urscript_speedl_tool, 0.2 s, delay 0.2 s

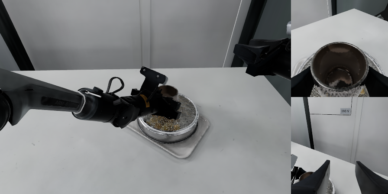R 229 192 397, -49 5 87, 87 1 49, 40. L 58 386 438, 58 47 66, 76 -1 -66, 74. Camera 488, -1 65 76, 100 2 0

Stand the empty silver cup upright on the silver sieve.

speedl(in_tool([0.000, 0.000, 0.000, 0.00, 0.00, 0.00]), a=5) # right
rq_move(152) # right
speedl(in_tool([-0.024, 0.005, 0.018, -0.01, 0.00, 0.01]), a=5) # left
rq_move(114) # left
